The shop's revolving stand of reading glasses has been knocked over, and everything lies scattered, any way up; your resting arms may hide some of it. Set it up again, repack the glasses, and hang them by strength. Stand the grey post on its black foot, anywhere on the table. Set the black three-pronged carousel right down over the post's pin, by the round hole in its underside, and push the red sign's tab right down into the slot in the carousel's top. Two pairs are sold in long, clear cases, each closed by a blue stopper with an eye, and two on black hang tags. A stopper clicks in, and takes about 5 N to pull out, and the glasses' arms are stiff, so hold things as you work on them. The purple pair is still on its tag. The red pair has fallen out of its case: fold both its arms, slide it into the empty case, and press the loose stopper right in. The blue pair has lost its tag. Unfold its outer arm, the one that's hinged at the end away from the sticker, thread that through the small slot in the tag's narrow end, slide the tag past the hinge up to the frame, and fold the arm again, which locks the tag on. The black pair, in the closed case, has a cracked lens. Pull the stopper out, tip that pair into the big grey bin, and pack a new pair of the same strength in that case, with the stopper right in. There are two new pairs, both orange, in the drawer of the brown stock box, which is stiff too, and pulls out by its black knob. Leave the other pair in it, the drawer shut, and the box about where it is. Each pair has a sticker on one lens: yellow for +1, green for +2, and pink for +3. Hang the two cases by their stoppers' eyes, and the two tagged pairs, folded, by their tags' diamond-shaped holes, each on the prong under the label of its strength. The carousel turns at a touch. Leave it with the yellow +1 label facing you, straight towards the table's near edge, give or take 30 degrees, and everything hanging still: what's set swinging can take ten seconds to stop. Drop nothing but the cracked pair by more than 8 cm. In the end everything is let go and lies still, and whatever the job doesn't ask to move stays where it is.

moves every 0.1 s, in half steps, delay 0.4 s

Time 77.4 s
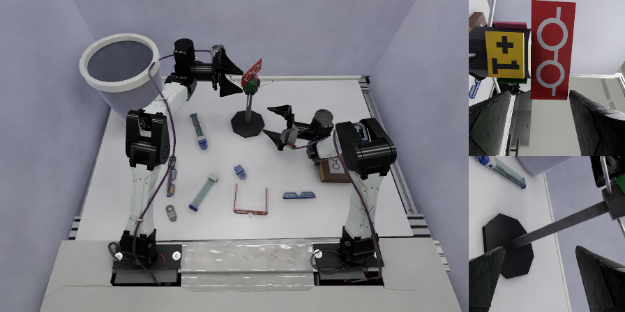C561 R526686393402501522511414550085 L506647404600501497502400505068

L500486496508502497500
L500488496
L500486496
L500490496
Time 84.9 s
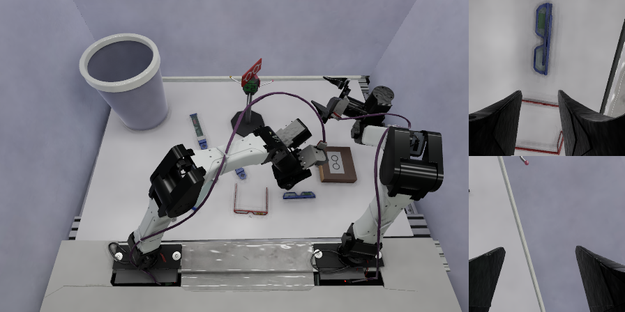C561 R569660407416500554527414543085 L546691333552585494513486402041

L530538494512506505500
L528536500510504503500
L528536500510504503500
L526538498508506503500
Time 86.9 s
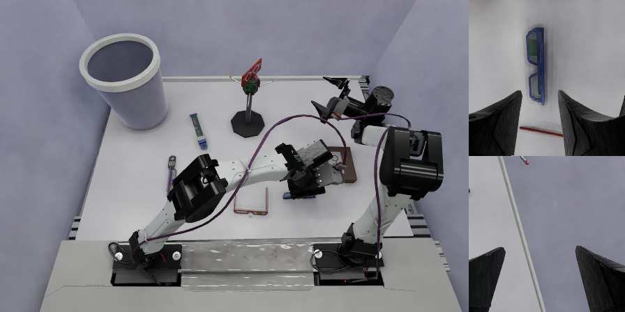C561 R569660407416501554527414543085 L556699330548588502505499400041

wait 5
L498510498500500500487
L498518496500500500487
L498522496502500500491
L496522496
L498522494502500500488
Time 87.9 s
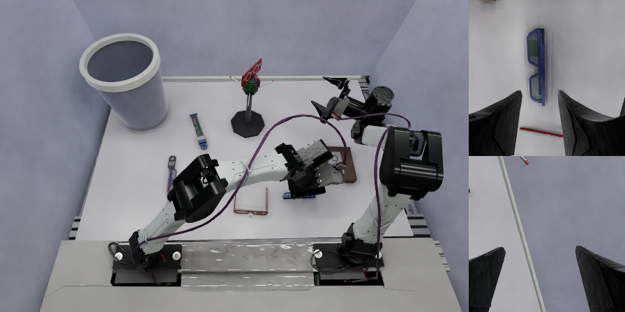C561 R569660407416501554527414543085 L556699330548588502505500400039

L500522496502500500488
L500526494502502500491
L498526494
L498524494
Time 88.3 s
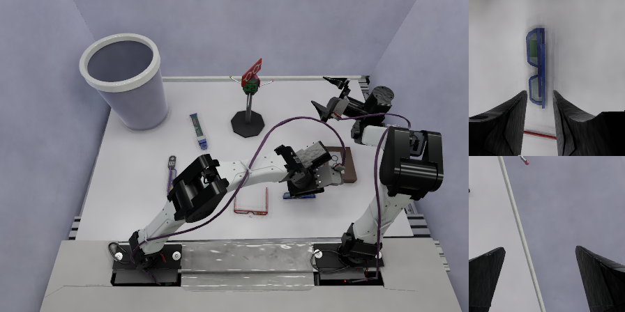C561 R569660407416500554527414543085 L556701330548588502505500400027

L498520494
L498516494
L498514494
L496514494
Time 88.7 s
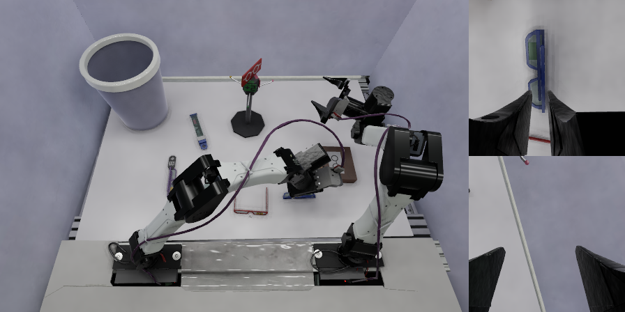C561 R569660407416500554527414543085 L556703330549587503505501400017

L494514494
L494514494
L496508496
hold
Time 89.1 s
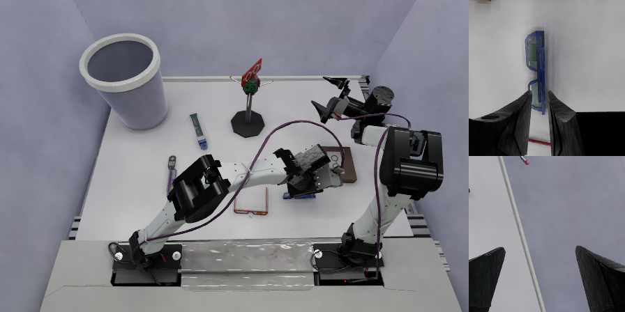C561 R569660407416500554527414543085 L556704330550587503505501400017

hold
hold
hold
L500504500
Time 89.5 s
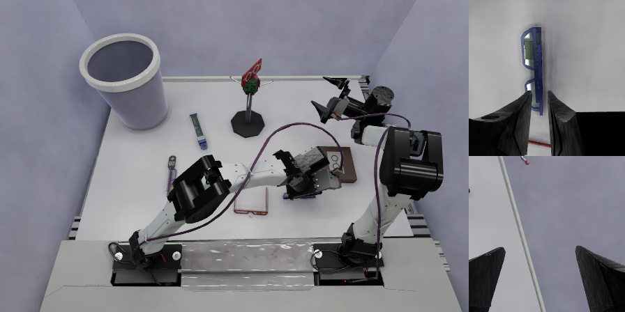C561 R569661407416501554527414543085 L556705329549587503504501400017

L500510500
L500512500
L498516500
L500518500502500500500
L500520500
L500516500
L502508500
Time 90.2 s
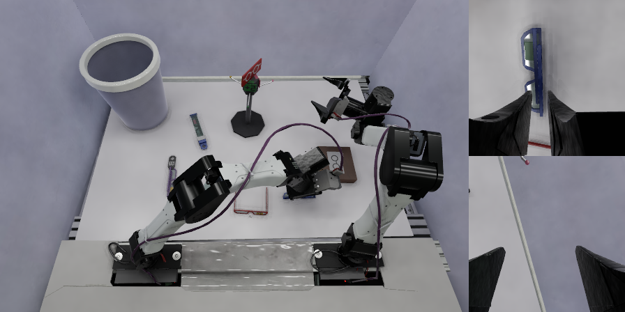C561 R569661407416501554527414543085 L556706329549587503504501400017

L504504502
L502504502
L502504500
L500506500
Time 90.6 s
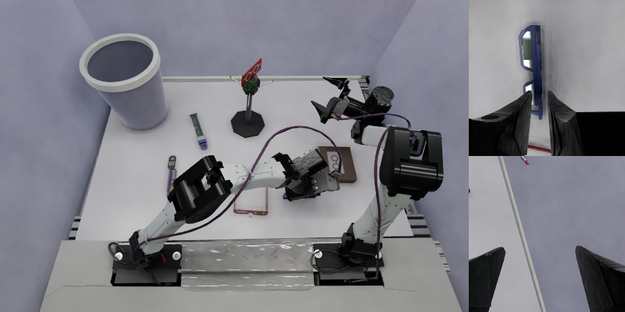C561 R569661407416501554527414543085 L555708329549587504504502400017

L500504500
L500504500
L500504500
L500504500
L500504500
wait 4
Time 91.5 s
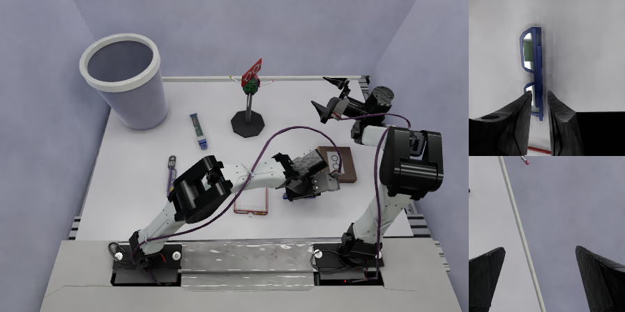C561 R569661407416501554527414543085 L556708329549587504504502400017

L502498500500500500483
L502498500500500500483
L502498500500500500490
hold
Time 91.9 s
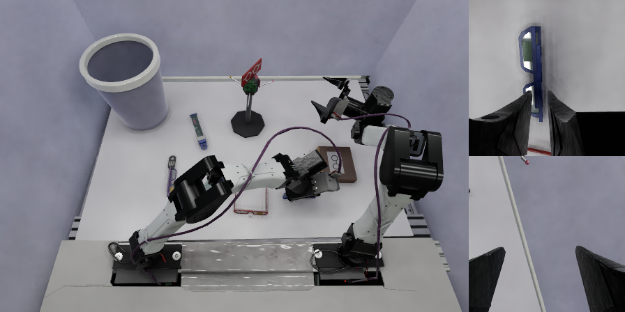C561 R569661407416501554527414543085 L555708329549587504504502400017

hold
hold
hold
hold
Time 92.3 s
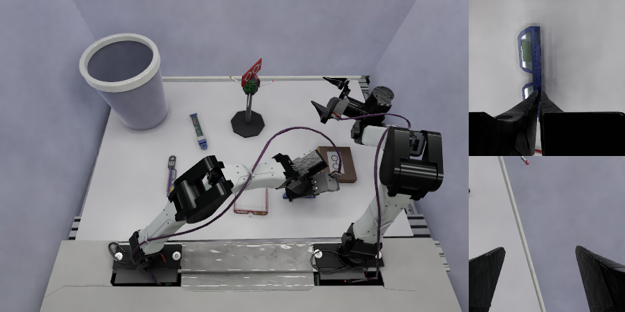C561 R569661407416501554527414543085 L555708329549587504504502400003

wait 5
R484498475488496497481 L496474500
R470498448477490492481 L494448500
R466496440475490492485 L496442500
R458480425473486488478 L488440503514498501498
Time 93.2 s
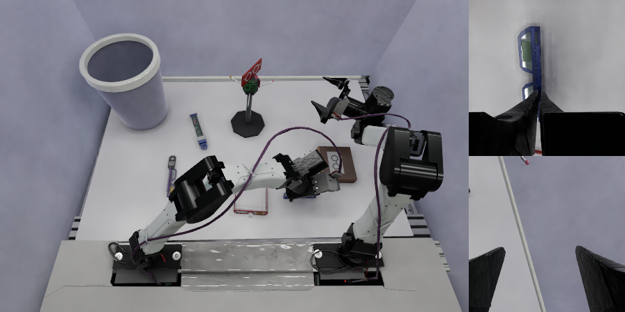C561 R569661407416501554527414543085 L556708329549587504504502400003

R448482416471482486479 L480442503528496504498
R452500423467482488485 L476446504532496504498
R452498419465482488487 L470438502540496503498
R452490419465482486488 L467434508544496501498
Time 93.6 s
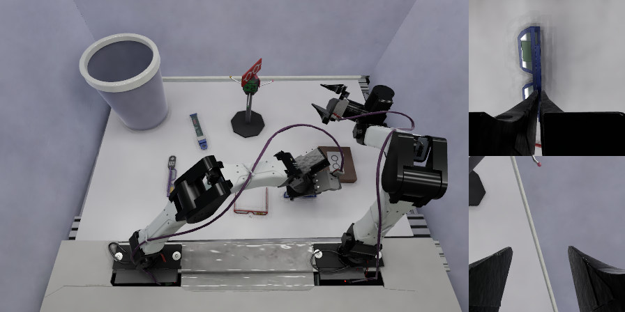C561 R566660401415508552524418551061 L556705329547588504504502400003

R457482427471482488491 L467440516542494499498
R454472421473482488500 L472438522546494499498
R456474415471482486500 L474438524550494498498
R462478423473486488500 L476442522544494497498
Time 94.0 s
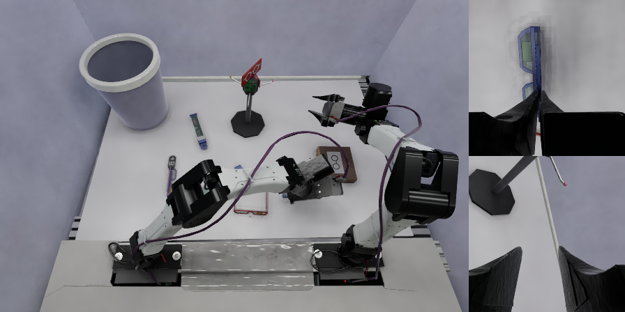C561 R561663392413520545517426565039 L553703327543589515504514401003

R458474417471484488500 L473440520546494497498
R457474411469484486500 L474434522550492496498
R462472423475484488500 L474438524546492495498
R460470417473484488500 L472434522548492497498
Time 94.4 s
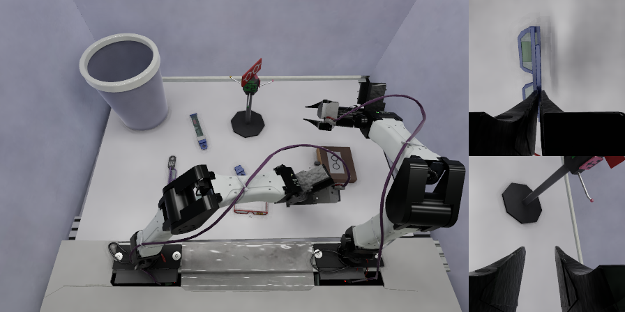C561 R553662381411532532506438579035 L548699328538586533503535406003

R459470411471484488500 L472432524550492496498
R464470418475486488500 L472436524546492495498
R460466415473484488500 L470434522550492494498
R461466411471484488500 L468432522552490496498
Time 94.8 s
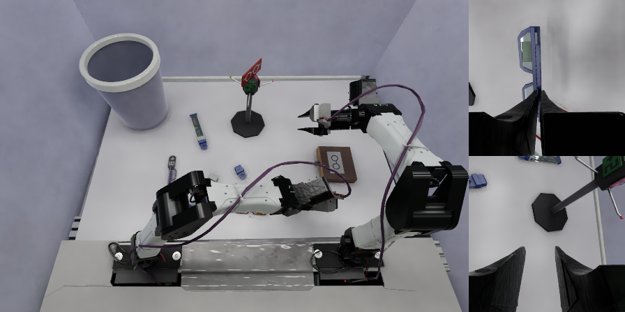C561 R548662372411540521498450586035 L546696328536581547502549413003

R466466422475486490500 L469434520546490495498
R464468414471486490500 L469432520550490494498
R463468410469486488500 L463430521552490494498
R468466420471488490500 L465432521546490495498
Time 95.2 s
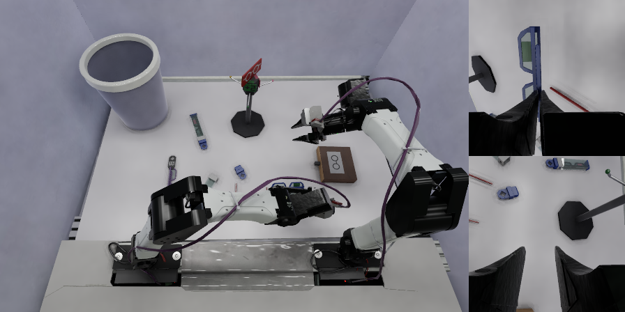C561 R541662360413548506488466593035 L542693329533571563499567425003

R464466414469488490500 L465430519550490494498
R466468416467490488500 L467426518550490492498
R468470422469490490500 L463430517548490493498
R480470443477494494500 L459426515552488494498
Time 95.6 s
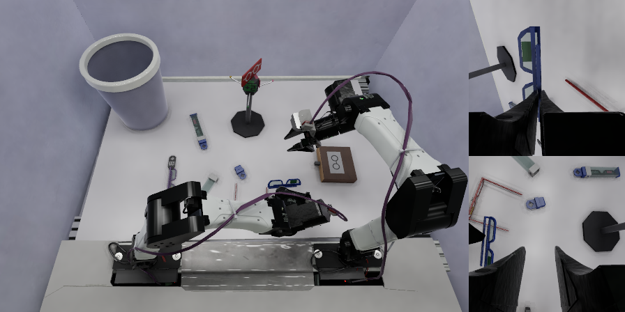C561 R536662351415553494479477595035 L539690330530560574497578438003

R494474466486498497500 L457420515556488494498
R501478482492502499500 L463428513546488493498
R501478488 L463426511545488491498
R499476490 L465424511543488489498
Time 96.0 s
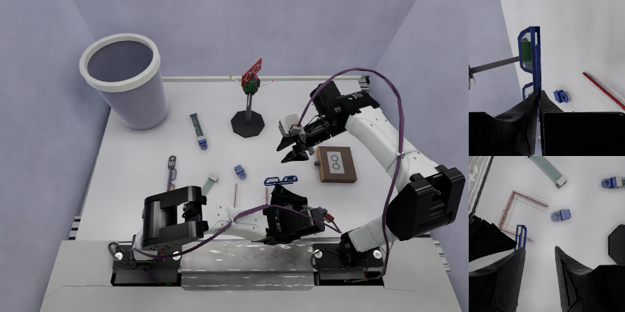C561 R530660340419556481471491595035 L536686331529546584494588454003

R499476490 L461430509543490489498
R499478492 L464440507533490490498
R500482494 L470444504529490490498
R500488494 L470450502527490490498
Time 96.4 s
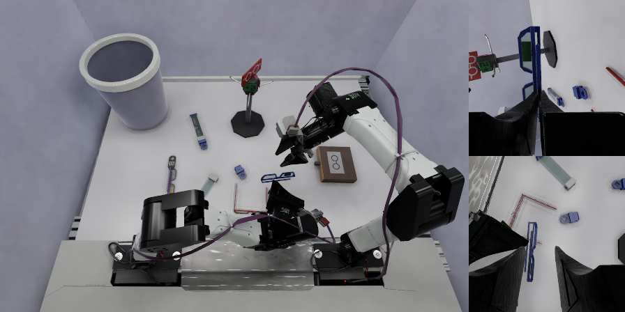C561 R530660338420556478471496596035 L533681332527527592492596474003

R500490496 L466462500528490494498
R498492498 L462474501526490498498
R498494500 L464480501526492500498
L468482502518492497498
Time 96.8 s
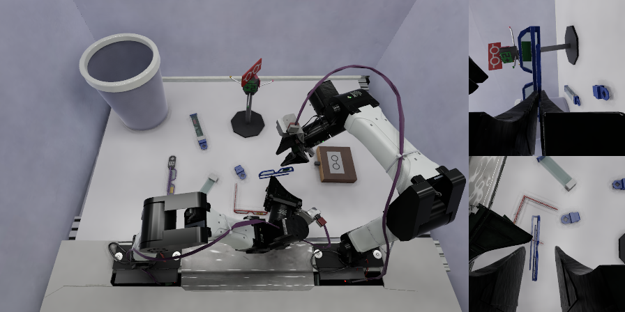C561 R530658337420556478471497596035 L531674333526512596493599489003

L472482502512494495498
L476484500506496494498
L476492500504496494498
L478498502
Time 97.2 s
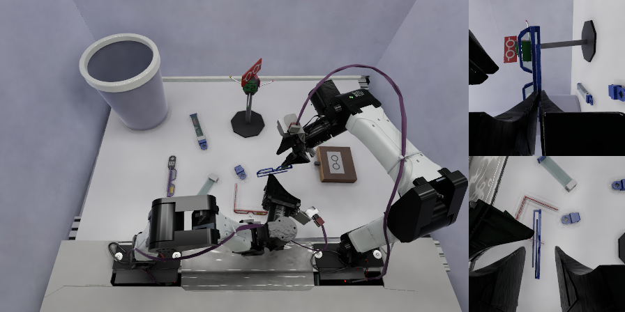C561 R530657337420556478471497596035 L529673333525503597491600499003

L478500502
L482502501
L488500501
L494496502
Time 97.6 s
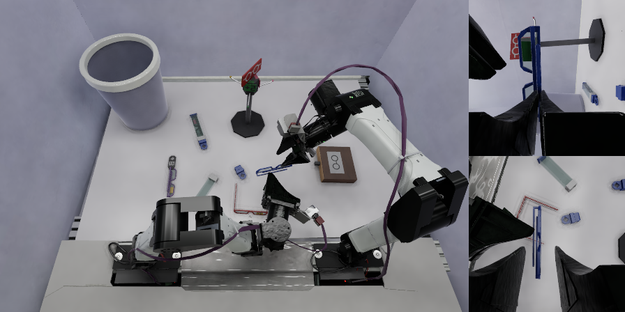C561 R530657337420556478471497596035 L528670333524499597493600503003

L498496502
L500496502
L500496502
hold
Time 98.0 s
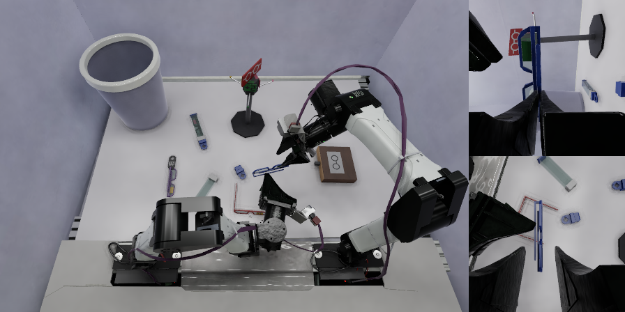C561 R530657337420556478471497596035 L526671333522498597493600503003

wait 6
R504514502496500500491
R504526502494502500491
R504528502492502501494
R506536502492502499500
R508542499490502499500
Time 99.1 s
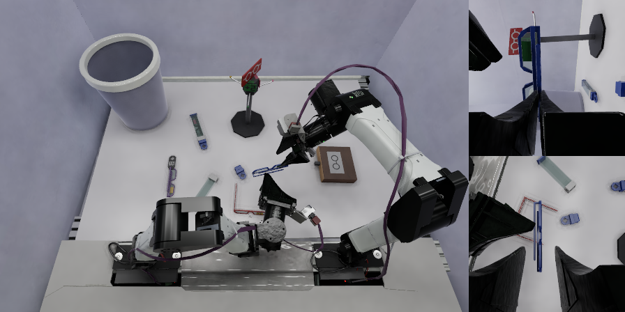C561 R530657337420555478471496596034 L526671333522498597494600503003

R508546499490502497500
R510542499490502497500
R508540499492502497500
R508542499492502497500
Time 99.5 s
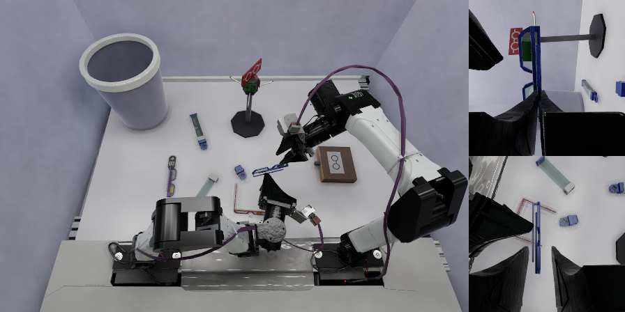C561 R529658337419554478471495596026 L526671333522498597494600503003

R508546497492502497500
R508542497492502497500
R508536497492502497500
R508530497492502497500
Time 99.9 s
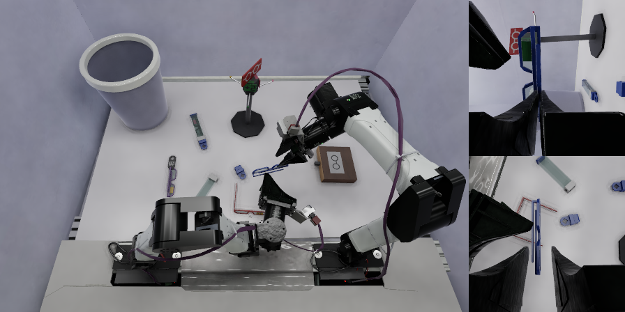C561 R529660338419554478472496596026 L526671333522498597494600503003

R508528497492502497500
R508528495490502497500
R508524495492502497500
R506516498
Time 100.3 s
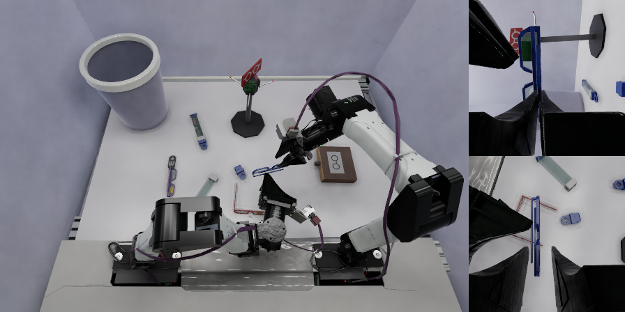C561 R529662338419554478472496596026 L526671333522498597494600503003

R502506500
hold
hold
R500500500500500500473
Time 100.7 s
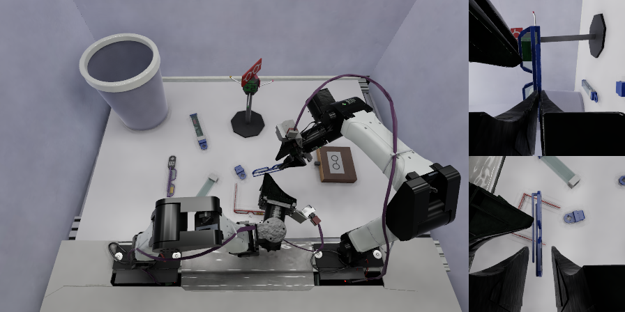C561 R530665337419554477472500596026 L526671333522498597494600503003

R500500500500500500473
R500500500500500500483
hold
hold
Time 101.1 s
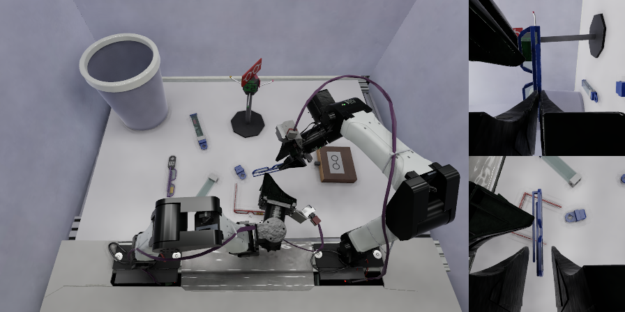C561 R530666337419554477472500596017 L526671333522498597494600503003

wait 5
L501500492498516500498
L501500486498532502498
L501502480498546502498
L500502476496552502498
R504502498 L502504474496554500498
R504504498 L502506474496556500498
